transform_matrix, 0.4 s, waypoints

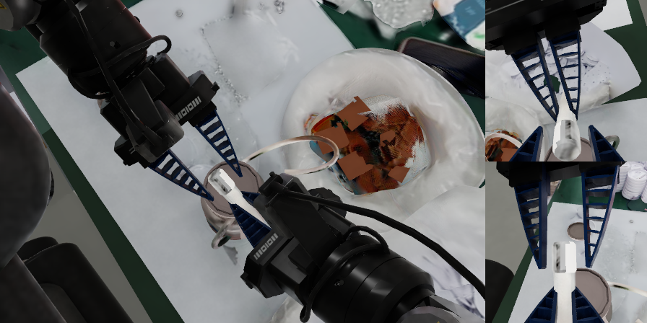R 267 -64 235, -12 84 -52, 99 14 0, 10. L 263 -28 249, 12 -86 -50, -96 2 -27, 36. Camera 153 -204 950, 19 24 -95, 78 -63 0
right matrix: -0.077 0.990 -0.119 0.267 0.518 0.142 0.843 -0.064 0.852 0.003 -0.524 0.235; gripper: 0.010
left matrix: -0.239 -0.963 0.122 0.263 -0.514 0.019 -0.858 -0.028 0.824 -0.268 -0.500 0.249; gripper: 0.036

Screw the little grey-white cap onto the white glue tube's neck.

right matrix: -0.077 0.991 -0.109 0.245 0.593 0.133 0.794 -0.080 0.801 -0.004 -0.598 0.221; gripper: 0.000
left matrix: -0.241 -0.963 0.124 0.260 -0.514 0.019 -0.857 0.010 0.823 -0.270 -0.499 0.254; gripper: 0.088
